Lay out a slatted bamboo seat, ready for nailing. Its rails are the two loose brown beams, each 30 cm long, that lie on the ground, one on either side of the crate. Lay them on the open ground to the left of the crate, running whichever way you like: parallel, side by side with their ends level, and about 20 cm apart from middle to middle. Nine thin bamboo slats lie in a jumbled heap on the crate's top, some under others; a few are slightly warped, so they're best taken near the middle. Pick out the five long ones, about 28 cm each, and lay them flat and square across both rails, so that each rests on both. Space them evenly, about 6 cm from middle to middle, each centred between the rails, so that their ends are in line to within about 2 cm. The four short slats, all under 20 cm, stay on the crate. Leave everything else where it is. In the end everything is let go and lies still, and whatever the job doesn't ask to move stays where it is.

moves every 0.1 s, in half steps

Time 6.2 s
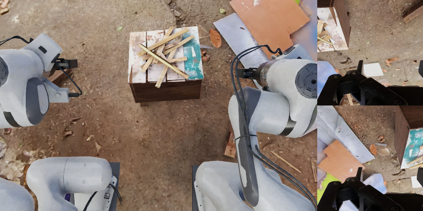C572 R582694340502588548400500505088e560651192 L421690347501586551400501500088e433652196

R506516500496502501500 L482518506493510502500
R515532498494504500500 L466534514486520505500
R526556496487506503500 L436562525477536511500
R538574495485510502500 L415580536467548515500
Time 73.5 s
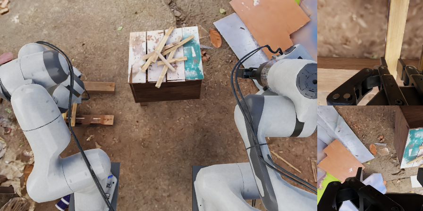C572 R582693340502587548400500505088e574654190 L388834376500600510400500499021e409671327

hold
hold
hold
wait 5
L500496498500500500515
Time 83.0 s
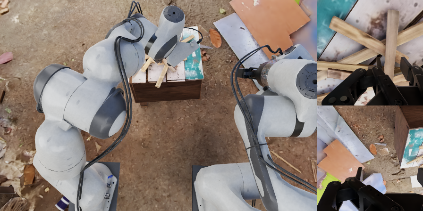C572 R582693340502587548400500505088e574654190 L507759389492599508424499435036e459636295

L505506505
L501502502
hold
hold
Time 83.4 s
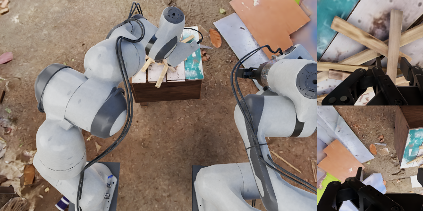C572 R582693340502587548400500505088e574654190 L508760389492599509424500435036e459637295

hold
L500498500500500500464
L500498500500500500464
L500498500500500500466
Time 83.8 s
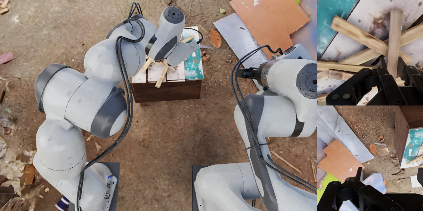C572 R582693340502587548400500505088e574654190 L508760389492599509424500435019e459637295

L500498500500500500476
L500498500500500500485
L500498500500500500485
L500498500500500500485
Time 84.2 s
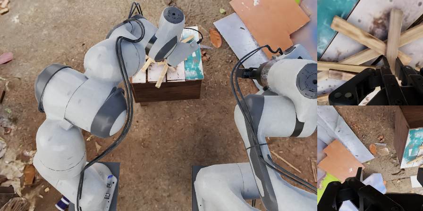C572 R582693340502587548400500505088e574654190 L508760389492599509424500435015e459637295

hold
hold
hold
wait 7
L500478500
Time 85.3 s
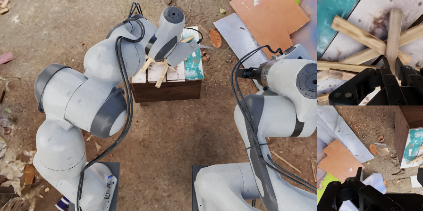C572 R582693340502587548400500505088e574654190 L508759390492599509424500435015e459636295

L500456498
L522428495497514495490
L542408490492528492490
L583424482486544488490
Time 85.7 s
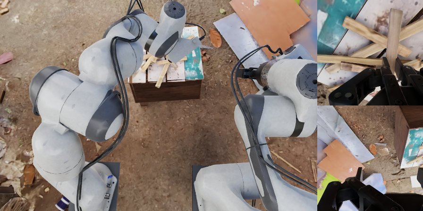C572 R582693340502587548400500505088e574654190 L511750390495599511420503440015e458635292

L617452476479554484490
L641482473478560482490
L652504478476562482490
L642532486476560482490
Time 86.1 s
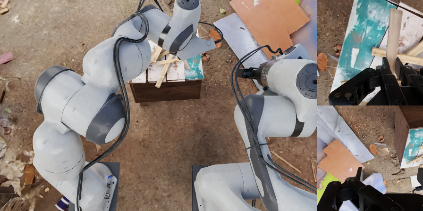C572 R582693340502587548400500505088e574654190 L530744386504600505407506465015e460636293

L630554493476556482490
L590570502481540485490
L558578506484524490490
L533568508487512493490
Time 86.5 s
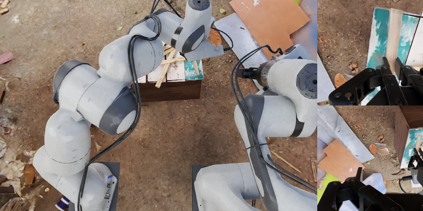C572 R582693340502587548400500505088e574654190 L541752384508600498402507482015e466642300

L523552508490506491490
L521536507492504492490
L519526507494504490490
L519516505494504490490
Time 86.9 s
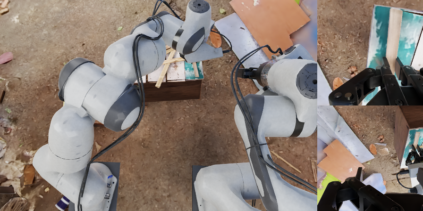C572 R582693340502587548400500505088e574654190 L542757385507600496402507483015e467645302

L517512504494502490490
L517510504494502490490
L517510504494502490490
L518510502494502490490
L518510502494502490490
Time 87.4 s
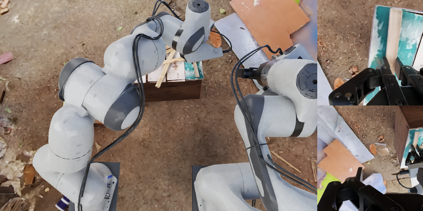C572 R582693340502587548400500505088e574654190 L543758385509599495402508483015e467645303

L514510503496502493490
L509508504
L505504503
L504500501
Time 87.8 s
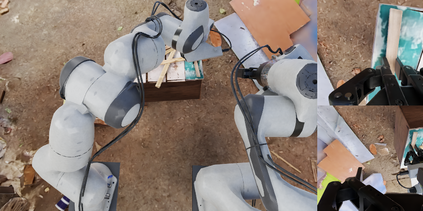C572 R582693340502587549400500505088e574654190 L544759385512599494402511484015e467646304

hold
hold
hold
hold
L499500498500500502521
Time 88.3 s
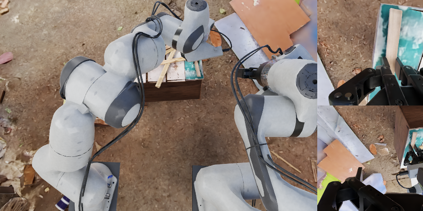C572 R582693340502587549400500505088e574654190 L544759386512599494402511484015e467647304

L499500498500500502521
L499500498500500502521
L499500498500500502513
hold
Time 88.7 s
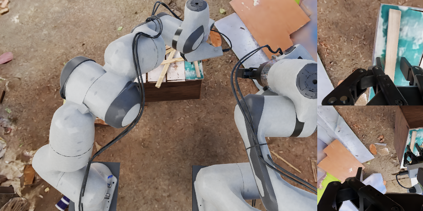C572 R582693340502587549400500505088e574654190 L544759385512599494402511484036e467647304

hold
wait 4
L496498501
L496498501
L496498501
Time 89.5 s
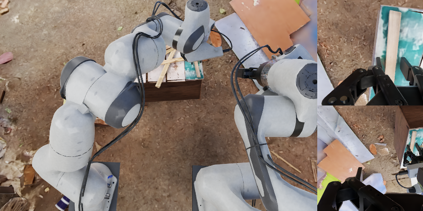C572 R582693340502587549400500505088e574654190 L544759385512599493402511484036e467647304

hold
L496478501
L496456501
L475430508502508499500
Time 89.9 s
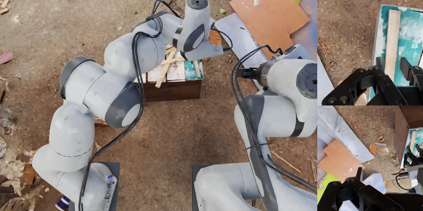C572 R582693340502587549400500505088e574654190 L544757386512599493402510484036e467646304

L453408513502516499500
L411410525503534497500
L375420537501546494500
L355440542502554492500
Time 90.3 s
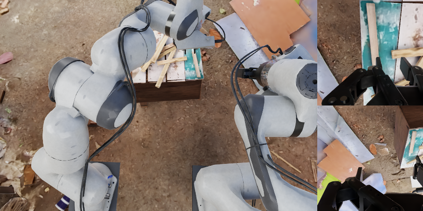C572 R582693340502587549400500505088e574654190 L533744391511599493401511499036e462642302

L350456541500556490500
L365468528499552487500
L384472518497550487500
L407476508499544489500
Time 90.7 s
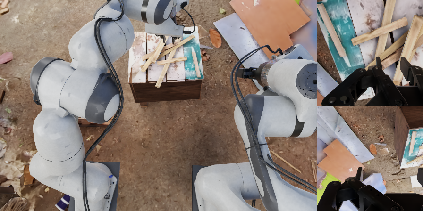C572 R582693340502587549400500505088e574654190 L511739400511599490404513523036e454640303

L423478503499538489500
L445480499499530489500
L458484496498524491500
L477488492500516492500
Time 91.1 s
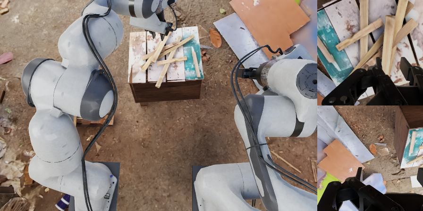C572 R582693340502587549400500505088e574654190 L502737402512599489408515536036e450639303

L492490490500510494500
L501492486500508494500
L504494484498506493500
L504494484498504493500
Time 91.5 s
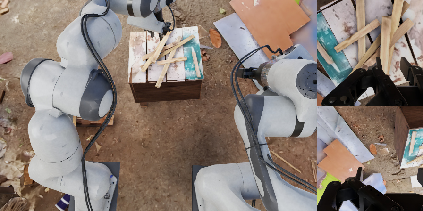C572 R582693340502587549400500505088e574654190 L501737402512599488409515539036e450639303

L503494486498504493500
L503494488
L499496489
L498498491
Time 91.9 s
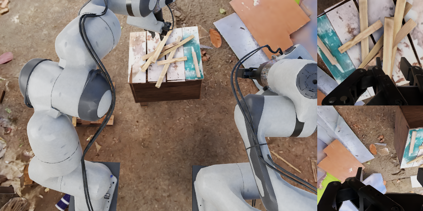C572 R582693340502587549400500505088e574654190 L501736401514598487410518540036e449638302

L498502493
hold
hold
hold
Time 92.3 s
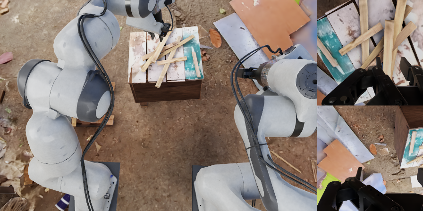C572 R582693340502587549400500505088e574654190 L501736400514598487410518540036e449638302

L501500504
L501500504
L501500504
L501500504
L501500504
L501500504
L501528504
L501558504
L503588503
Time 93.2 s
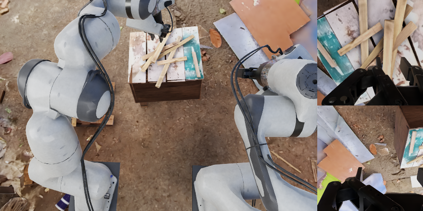C572 R582693340502587549400500505088e574654190 L501739400514598487410518540036e449638302

L506610501
L510606500
L515592500
L515568500
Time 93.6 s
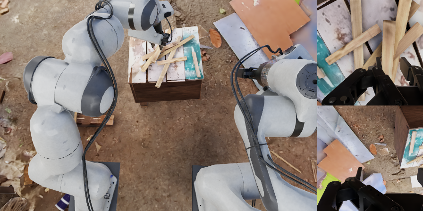C572 R582693340502587549400500505088e574654190 L501753399514598487410518540036e450641306

L514550501
L512534503
L512526503
L510522502
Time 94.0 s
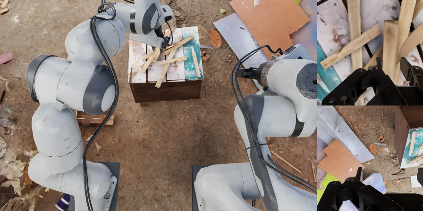C572 R582693340502587549400500505088e574654190 L502757399514598487410518539036e451642307

L510520502
L510518502
L509516504
L509514504
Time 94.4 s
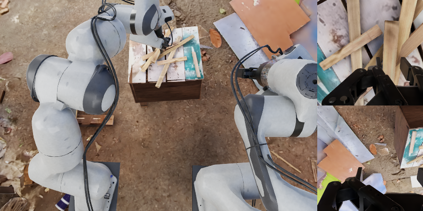C572 R582693340502587549400500505088e574654190 L502758399514598487410518540036e451642307

L509512504
L509512504
L505508503
L503504505
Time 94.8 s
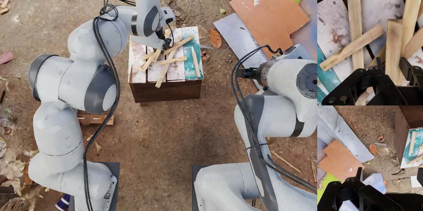C572 R582693340502587549400500505088e574654190 L503760399514598487410518540036e451643308

L499500504
L499498506
L499496504
L499496504
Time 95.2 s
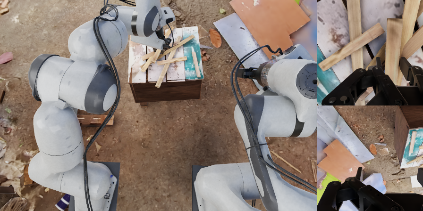C572 R582693340502587549400500505088e574654190 L503760399514598487410518540036e451643308

hold
hold
hold
hold
hold
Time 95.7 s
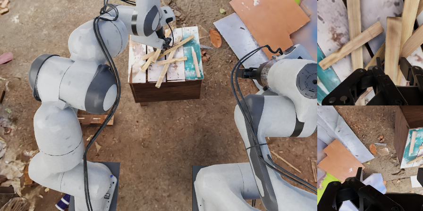C572 R582693340502587549400500505088e574654190 L503760400514598488410518540036e451643308

L500500498500500500464
L500500498500500500464
L500500498500500500466
L499500498500500500477
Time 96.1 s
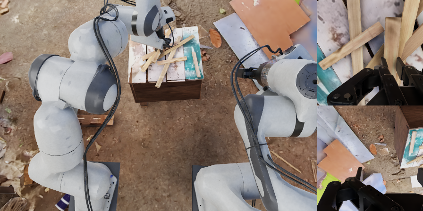C572 R582693340502587549400500505088e574654190 L503760400514598488410518540020e451643308

L499500498500500500480
L499500498500500500480
L499500498500500500480
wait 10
L499480498
L498460500
L481432512502504500490
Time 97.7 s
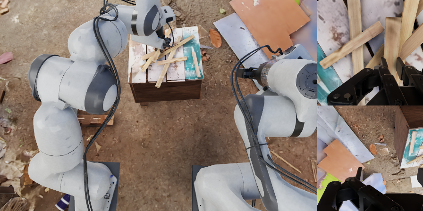C572 R582693340502587549400500505088e574654190 L503758400515598488410518540020e451642308

L462408521504510501490
L429420544506518501490
L402442562508524502490
L387488573507528504490
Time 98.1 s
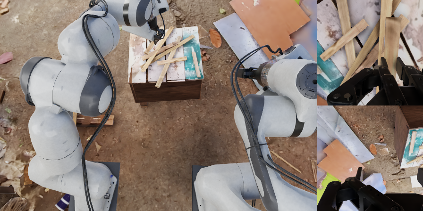C572 R582693340502587549400500505088e574654190 L494748406515598491414517548020e448640306

L385524574507530506490
L418562556507530506490
L452590542507526506490
L484592531507518506490
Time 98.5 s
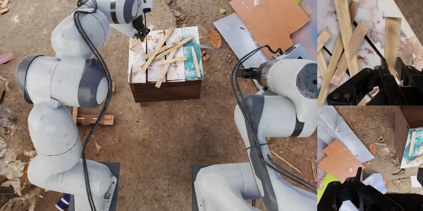C572 R582693340502587549400500505088e574654190 L481755412513599492421516559020e445643310

L498586524505512505490
L501564519505508505490
L500544516505504503490
L500526516505504503490
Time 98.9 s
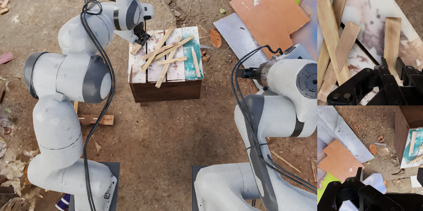C572 R582693340502587549400500505088e574654190 L481766413513599492423515562020e446647314

L500516515505502503490
L499510512505502503490
L499506512
L500504510
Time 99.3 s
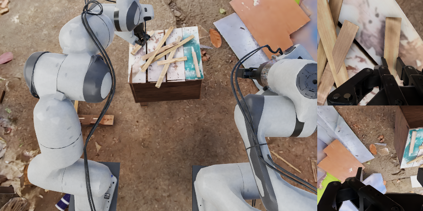C572 R582693340502587549400500505088e574654190 L481767413513599492423515562020e446647315

L500504510
L500504510
L500504510
L500504508
L499504506
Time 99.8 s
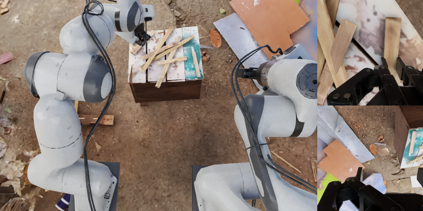C572 R582693340502587549400500505088e574654190 L482767414512599494424513564020e446648315

L497502503
hold
hold
hold
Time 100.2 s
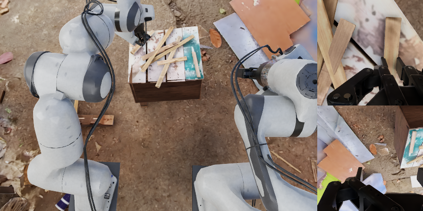C572 R582693340502587549400500505088e574654190 L481767414511599494423512563020e446648315

hold
hold
hold
L502500500498500500516
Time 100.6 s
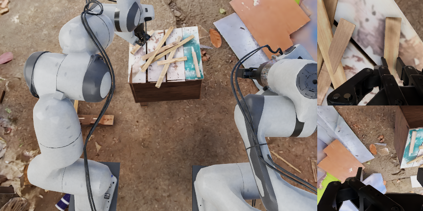C572 R582693340502587549400500505088e574654190 L481767414511599494423513563020e446648315

L502500500498500500516
L502500500498500500516
L502500500500500500509
L502472500
